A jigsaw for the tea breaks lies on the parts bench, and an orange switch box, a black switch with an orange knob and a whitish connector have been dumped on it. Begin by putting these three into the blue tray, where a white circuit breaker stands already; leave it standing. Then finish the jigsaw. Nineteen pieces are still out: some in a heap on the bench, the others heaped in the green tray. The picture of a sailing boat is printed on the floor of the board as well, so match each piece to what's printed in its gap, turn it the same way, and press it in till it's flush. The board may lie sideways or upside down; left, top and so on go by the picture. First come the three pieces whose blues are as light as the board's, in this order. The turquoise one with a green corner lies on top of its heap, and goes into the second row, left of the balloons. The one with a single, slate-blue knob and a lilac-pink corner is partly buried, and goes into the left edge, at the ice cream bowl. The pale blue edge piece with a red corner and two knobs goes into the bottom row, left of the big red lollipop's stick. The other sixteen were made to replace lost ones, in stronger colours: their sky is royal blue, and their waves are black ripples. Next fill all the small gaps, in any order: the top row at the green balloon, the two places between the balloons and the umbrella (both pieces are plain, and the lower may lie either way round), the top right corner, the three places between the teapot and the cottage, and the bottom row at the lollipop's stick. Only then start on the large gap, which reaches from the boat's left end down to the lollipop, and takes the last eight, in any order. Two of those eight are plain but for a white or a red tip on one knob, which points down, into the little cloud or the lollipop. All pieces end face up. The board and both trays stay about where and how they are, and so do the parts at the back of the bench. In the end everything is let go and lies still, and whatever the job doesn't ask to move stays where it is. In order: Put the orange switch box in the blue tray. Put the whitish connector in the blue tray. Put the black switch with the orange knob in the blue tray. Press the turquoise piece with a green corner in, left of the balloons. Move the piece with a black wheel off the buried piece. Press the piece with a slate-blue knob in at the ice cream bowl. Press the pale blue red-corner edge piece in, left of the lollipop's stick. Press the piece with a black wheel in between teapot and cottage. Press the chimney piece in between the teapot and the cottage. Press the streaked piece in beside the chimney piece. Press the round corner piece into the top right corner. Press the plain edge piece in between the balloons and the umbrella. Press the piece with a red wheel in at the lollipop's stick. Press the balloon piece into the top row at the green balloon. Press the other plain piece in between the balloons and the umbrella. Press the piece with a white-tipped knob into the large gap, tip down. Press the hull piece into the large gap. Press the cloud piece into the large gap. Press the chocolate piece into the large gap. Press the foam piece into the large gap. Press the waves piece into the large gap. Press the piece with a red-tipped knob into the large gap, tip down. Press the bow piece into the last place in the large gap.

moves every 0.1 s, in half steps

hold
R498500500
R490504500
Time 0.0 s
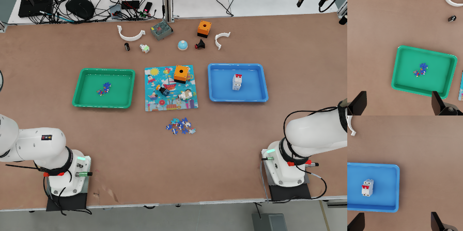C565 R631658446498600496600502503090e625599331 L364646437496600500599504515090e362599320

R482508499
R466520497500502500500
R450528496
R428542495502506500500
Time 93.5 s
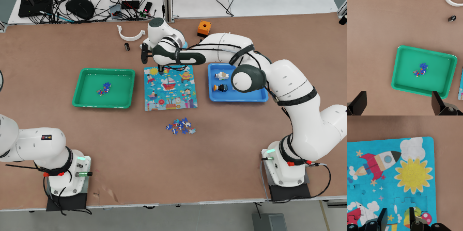C565 R471761442500600500499500600034e567670373 L364646437496600500599504515090e362599320

hold
hold
hold
R502508502498498500485
R500518506498498500485
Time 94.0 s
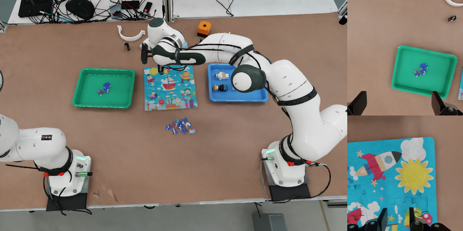C565 R471761442500600500499500600027e567671373 L364646437496600500599504515090e362599320

R500528508500498500472
R496532510500498500486
R496528508500498500487e485552487
R496520508
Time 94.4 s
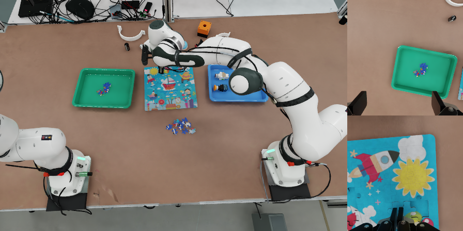C565 R471766443500600499499501600006e566675372 L364646437496600500599504515090e362599320

R498512508
R500506506
R502502506
R502504504
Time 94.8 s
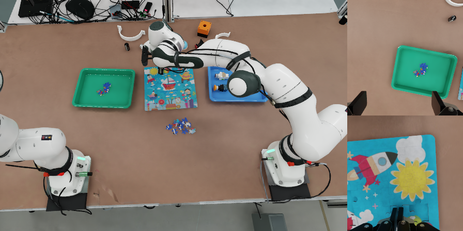C565 R471767443499600499500501600006e565678372 L364646437496600500599504515090e362599320

R502504504
R502506504
R502506504
R502506504
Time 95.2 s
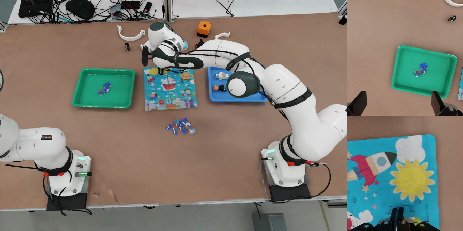C565 R471768443499600499500501600006e565679372 L364646437496600500599504515090e362599320

R502506504
R502506502
R504506502
R504506502
R504506502e496510496
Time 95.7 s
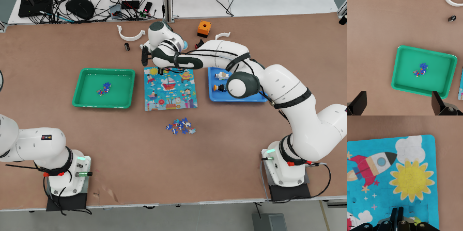C565 R471768443499600499499501600006e565680371 L364646437496600500599504515090e362599320

R504506502
R504506502
R502506502
R502506500
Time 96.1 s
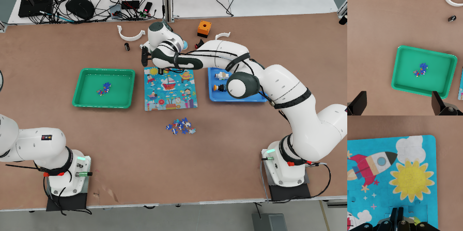C565 R471768443500600500498500600006e564680371 L364646437496600500599504515090e362599320

R502506500
R502506500
R502506500
R502506500
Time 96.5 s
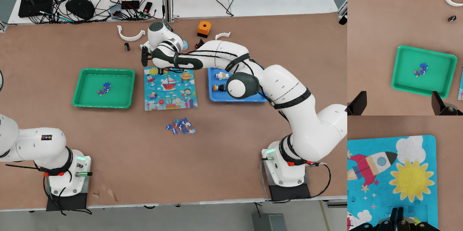C565 R471768443500600500498500600006e564680371 L364646437496600500599504515090e362599320

R502506500
R502506500
R502498500
R500490498
R500484498
R502478496
R505470486
R509464474
R516456453498504500494
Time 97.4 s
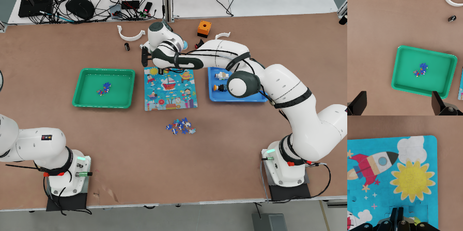C565 R471768443500600500497500600006e565677372 L364646437496600500599504515090e362599320

R525450431498506500514
R538444404500510498500
R553444382500510496500
R570446357500512496520
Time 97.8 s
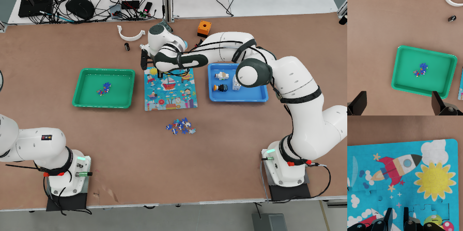C565 R470765435498600499498501600020e569664374 L364646437496600500599504515090e362599320

R585452342500514496515
R598456328502516496514
R610460321502518494500
R616462319502518494500
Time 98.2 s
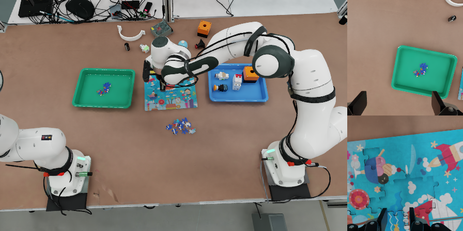C565 R476761409498600498502502600034e577642371 L364646437496600500599504515090e362599320

R618462319504518494500
R616462329504520496500
R613462339504520496500
R608464359504520498500
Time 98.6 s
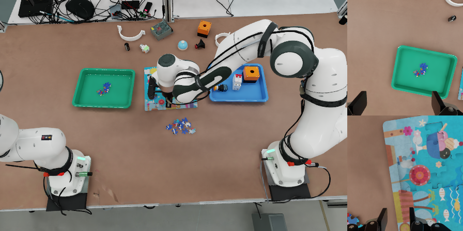C565 R485758382500600498506502600034e582627363 L364646437496600500599504515090e362599320

R602466372504520498500
R593472396502522498500
R584478414502522498500
R571488437500520500500
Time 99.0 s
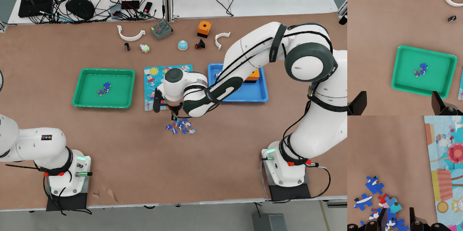C565 R492756366500600500508500600034e586619355 L364646437496600500599504515090e362599320

R562496453500520500500
R551506470500520500500e514468459
R545514482500518500500
R538522492500518500500
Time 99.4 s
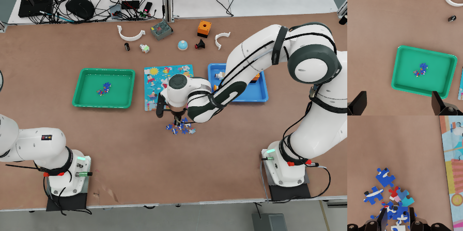C565 R495758361500600500509500600034e586617353 L364646437496600500599504515090e362599320

R534528497500518500500
R530532499500518500500
R526536501500516500500
R524532501500514500500
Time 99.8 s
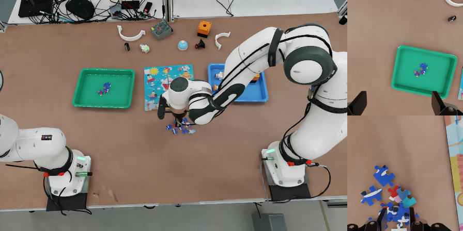C565 R496762361500600499510501599034e584618353 L364646437496600500599504515090e362599320

R522528503502514500500
R520516505502514500500
R518506507504514500500
R518500509504514500500
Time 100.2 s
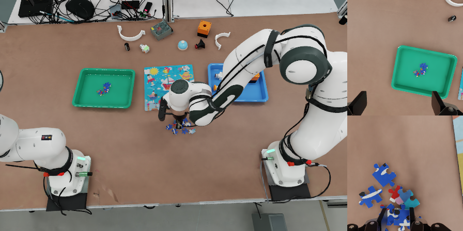C565 R497766359501600498511502599034e583620354 L364646437496600500599504515090e362599320

R516496511504514500500
R516496511504512500500
R515496513504512500500
R516494511504510500500
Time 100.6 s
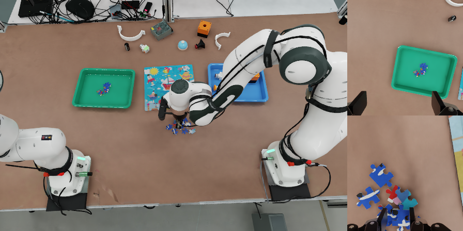C565 R497767360501600498514501599034e583620354 L364646437496600500599504515090e362599320

R516494507504508500500
R514492501
R514490499
R510492498
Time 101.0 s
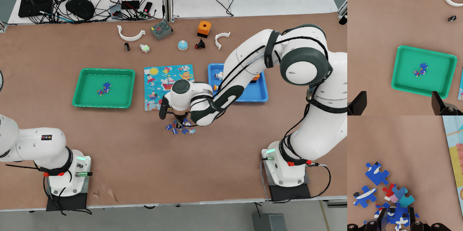C565 R499766361500600500517500599034e583619353 L364646437496600500599504515090e362599320

R506494500
hold
hold
R498504500
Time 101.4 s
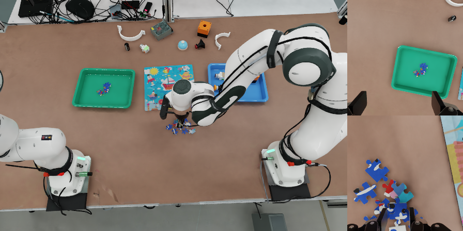C565 R500765361501600501517499599034e584618352 L364646437496600500599504515090e362599320

R498504498
R498504498
R498504498
R498504498
R496504498
R496504498
R496504498
R498504498
R498506498
R496508498
R496508498498498500500
R496508500
R494508502
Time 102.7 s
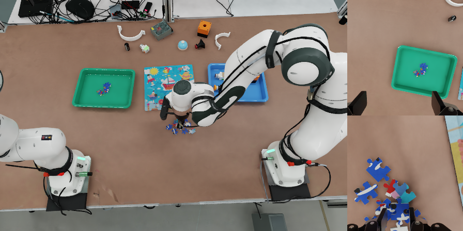C565 R500766360501600500517500599034e583619353 L364646437496600500599504515090e362599320

R494506504
R494506506
R494506506
R494506506
